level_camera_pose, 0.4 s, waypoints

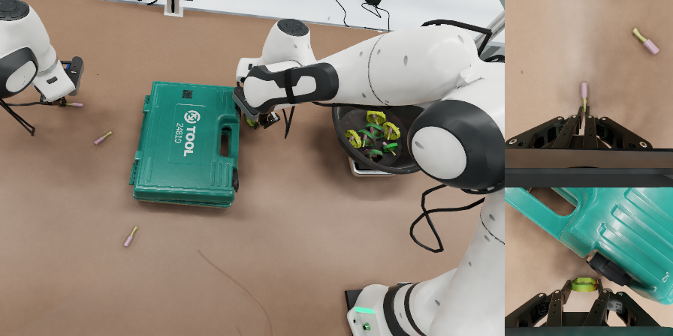R 166 829 561, -10 100 -1, -62 -6 79, 51. L -365 835 554, -1 100 0, 2 0 -100, 9. Camera 851, 18 89 43, 98 -20 0
R542707390490600499438494579051 L409709388499600500502500400009

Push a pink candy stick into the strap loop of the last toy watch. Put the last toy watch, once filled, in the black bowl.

R542707390490599499438494579006 L409709389499600500502500400000
